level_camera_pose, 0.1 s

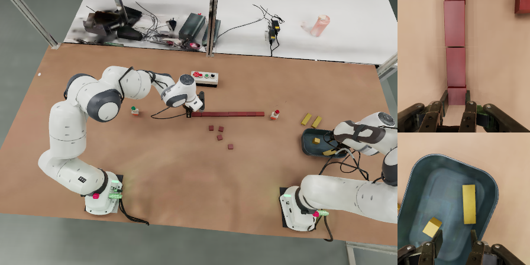R 758 1081 380, -1 100 1, 26 1 -97, 47. L -42 1161 617, 0 100 -1, 2 -1 -100, 28. Camera 1178, 1 92 39, 100 -2 0
R690770345499600501526501403047 L490790404500600499502499400028

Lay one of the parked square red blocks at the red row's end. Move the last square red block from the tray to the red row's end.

R701771345500600500529500404048 L490790404500600499502499400000
